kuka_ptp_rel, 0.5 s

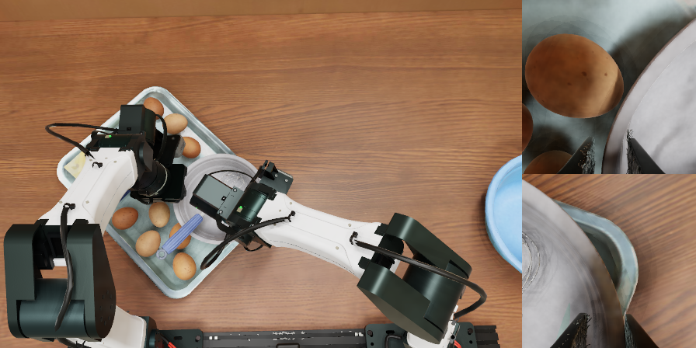R joints 58 112 75 -46 17 84, 246 41 46, 31 -6 -95, -45 -89 -9, 18. L joints -2 98 58 -47 13 5, 295 203 47, 5 -24 -97, -12 -97 23, 21. Camera 27 33 898, 34 0 -94, -3 -100 -1

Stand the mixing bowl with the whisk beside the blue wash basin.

R: PTP_REL {A1 -0.03, A2 0.26, A3 -0.07, A4 0.63, A5 -0.01, A6 0.06}
R: GRIP(9.4)
L: PTP_REL {A1 0.07, A2 -0.06, A3 -0.21, A4 0.20, A5 0.84, A6 0.25}
L: GRIP(2.3)
